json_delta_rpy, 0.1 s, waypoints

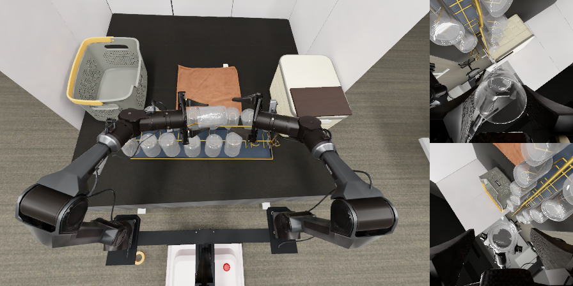R 338 -111 303, 42 86 -29, -60 2 -80, 98. L 328 -7 311, 24 -93 -29, 82 3 57, 67. Camera 0 0 850, 40 -6 -92, -5 -100 4

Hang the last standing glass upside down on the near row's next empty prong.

{"right": {"position": {"x": -2.1, "y": 44.8, "z": 4.8}, "rotation": {"roll": -0.1, "pitch": -0.3, "yaw": 0.3}}, "left": {"position": {"x": 0.1, "y": 0.7, "z": 0.6}, "rotation": {"roll": -0.1, "pitch": 0.0, "yaw": 0.0}, "grip": 0.56}}
